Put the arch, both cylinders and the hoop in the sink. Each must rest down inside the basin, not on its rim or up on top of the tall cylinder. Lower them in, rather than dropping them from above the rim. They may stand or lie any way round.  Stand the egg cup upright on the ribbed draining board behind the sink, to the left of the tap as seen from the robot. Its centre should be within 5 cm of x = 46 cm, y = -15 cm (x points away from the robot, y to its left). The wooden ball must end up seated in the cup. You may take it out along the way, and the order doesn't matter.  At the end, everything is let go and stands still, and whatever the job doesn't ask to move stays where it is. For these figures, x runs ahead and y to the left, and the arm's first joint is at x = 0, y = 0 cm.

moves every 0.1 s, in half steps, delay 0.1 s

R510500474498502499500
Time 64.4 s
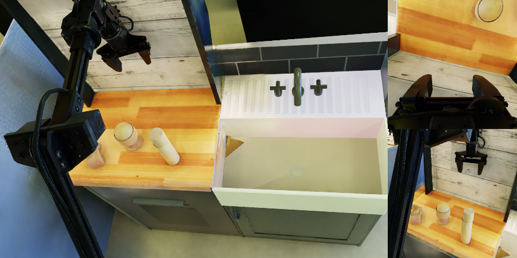C558 R437637372501599511401502489056

R518500447496502499500
R527500407494512500500
R535496385493522502500
R535494381493524502500
R533494391495522502500
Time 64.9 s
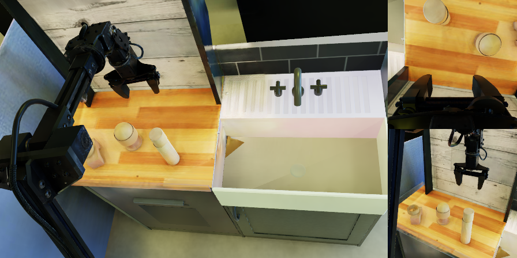C558 R442639353500600503400500500056

R527498412497514501500
R523502429498510499500
R513512454
R507522471
R501518487
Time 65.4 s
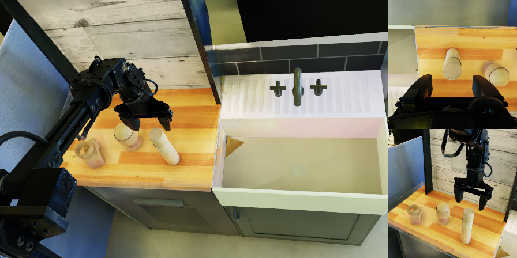C558 R448641336500600500401499511056

R500506494
R498500499
hold
hold
R496500499
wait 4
R494524500
R489550500
R489556496
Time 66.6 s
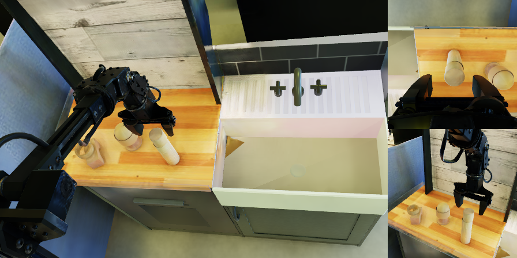C558 R448643335500600502401499512056

R491554495
R493534495495500502460
R495516496495500502460
R494506498497500501460
R496504499499500502473
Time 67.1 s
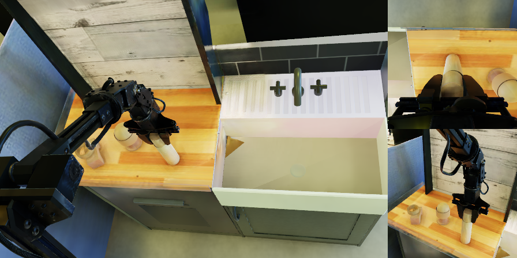C558 R447652335500600502401499512028

R496504499497500501473
R496504499497500501473
R498484499
R498468499
R498454499
R499448504
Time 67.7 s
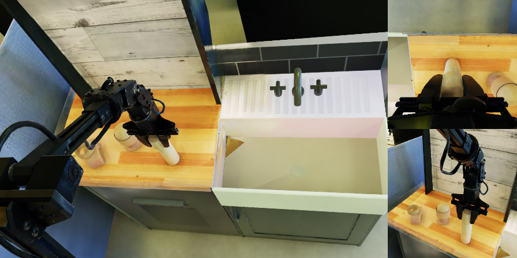C558 R447651333499600498401499512028

R499460508
R500480504
R501492503
R501494503
R499492502
R499494502
R501494503
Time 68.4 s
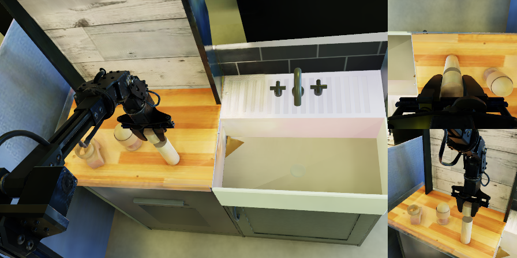C558 R447645333499600499401499512028

R499496502
hold
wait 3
R527512502500504500490
R555524502501508498490
R590530506501516498490
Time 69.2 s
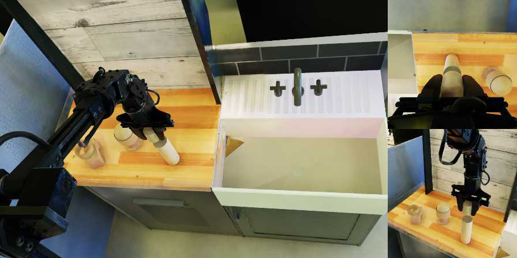C558 R448645334499600500401499511028

R620534510500528500490
R640540509498538499490
R648542505498544499490
R643560501497542501490
R633574499497540501490
